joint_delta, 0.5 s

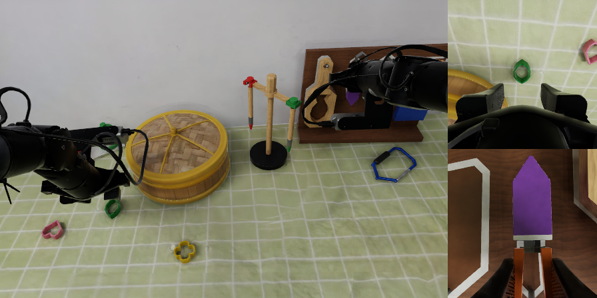R joints 12 114 -84 -72 12 -98, 574 -231 181, 88 -6 -48, 6 100 -2, 22. L joints -1 103 -61 2 31 -9, 396 283 64, 36 2 -93, -7 100 0, 50. Camera 18 20 539, 71 4 -70, -1 -100 -7

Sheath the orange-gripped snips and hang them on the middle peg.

R494537464532496469489
